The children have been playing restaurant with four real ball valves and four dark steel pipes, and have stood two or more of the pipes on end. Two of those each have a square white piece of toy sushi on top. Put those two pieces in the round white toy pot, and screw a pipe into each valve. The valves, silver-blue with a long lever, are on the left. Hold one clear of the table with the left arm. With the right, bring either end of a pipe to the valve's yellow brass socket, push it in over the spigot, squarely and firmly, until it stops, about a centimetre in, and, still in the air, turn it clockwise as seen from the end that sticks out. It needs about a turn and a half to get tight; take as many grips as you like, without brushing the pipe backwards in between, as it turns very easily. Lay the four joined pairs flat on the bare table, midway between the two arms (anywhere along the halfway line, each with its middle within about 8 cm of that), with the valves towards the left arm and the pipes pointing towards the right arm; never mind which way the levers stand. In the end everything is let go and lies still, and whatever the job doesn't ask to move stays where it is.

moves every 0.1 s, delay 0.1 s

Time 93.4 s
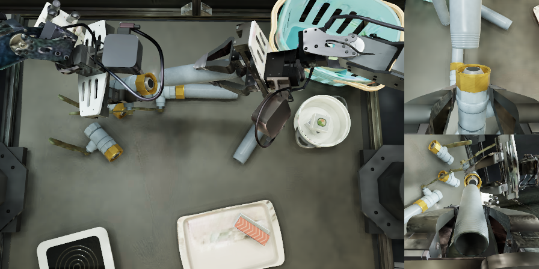C582 R507623294412547502545585474033 L481640295558582499501500600036

R495494497 L502495502
R496495498 L501497502
R498497500 L501497502
L500498502
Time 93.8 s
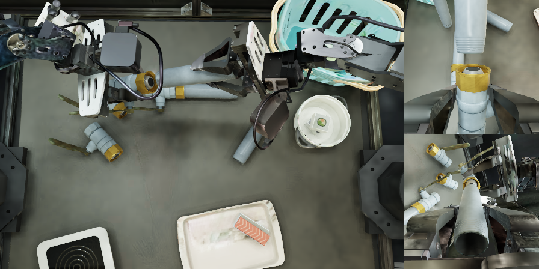C582 R506622293411546501544586474033 L482639295559581500500500600036

hold
hold
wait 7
R497499498500499496490
R495497498500499493490
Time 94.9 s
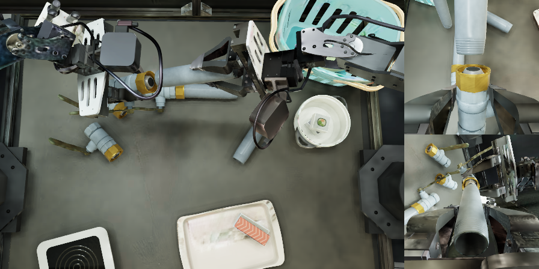C582 R506621293411546502544586473033 L482639295559581500500500600036

R493499497501499494490
R494501498502499497490
R495504500
R496503502
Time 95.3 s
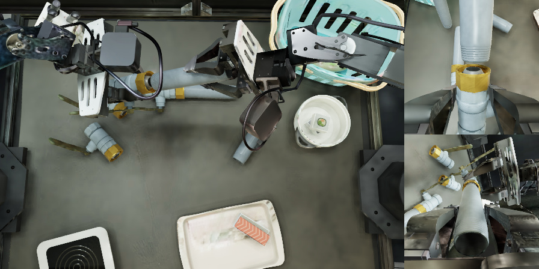C582 R503621292414551500549583473033 L482639295559581500500500600036

R498501502
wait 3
R499500500
R498500501
R497503501
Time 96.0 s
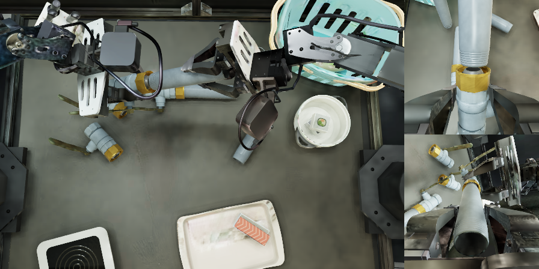C582 R502622292414551501549583473033 L482639295559581500500500600036

R496503500
R495502500
R495503500
R497500500
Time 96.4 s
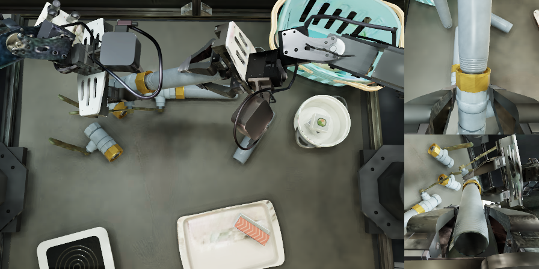C582 R501623293414551501549583473033 L482639295559581500500500600036

hold
hold
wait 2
R497501500
R494504500
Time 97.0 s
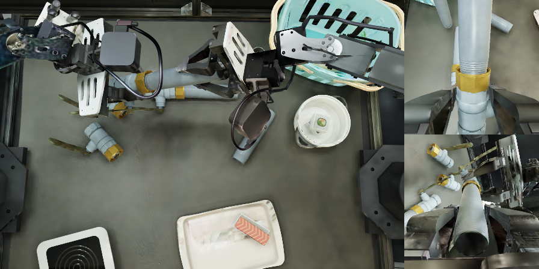C582 R500623293414551501549583473033 L482639295559581500500500600036

R494504499
R494504498 L502500498
R494505497 L502500497
R493505497 L502499497
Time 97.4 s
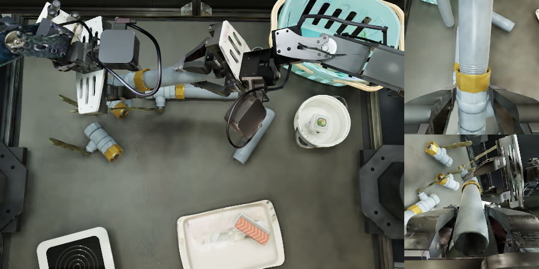C582 R499624294414551502549583473033 L481639296559581501499500600036

R494504496 L502499497
R496503497 L503499497499500496490
R497503496 L504499496499500492490
R497502496480510500490 L504498496499500489490
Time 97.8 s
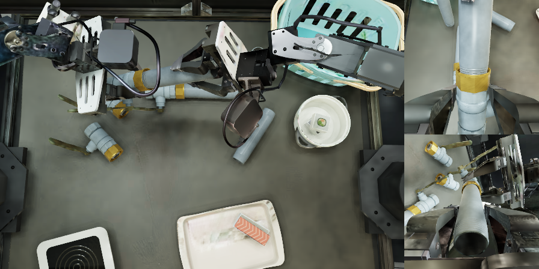C582 R498624294414551502549583473033 L481640297560580501500499600036

R497501497461522501490 L504496496499500487490
R497500497450529502490 L504495496499499486490
R498500499448531502490 L504494497498498486490
R498501499448531501490 L504494497498498487490
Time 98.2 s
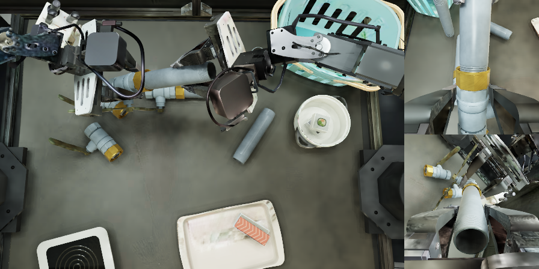C582 R497624293414551501534559427033 L481640296570572500501498600036

R499503500448531501490 L503494497498498487490
R500504501449531500490 L502494497497499487490
R501505501448531500490 L501494497497499486490
R502507500448531500490 L501494497497499490490
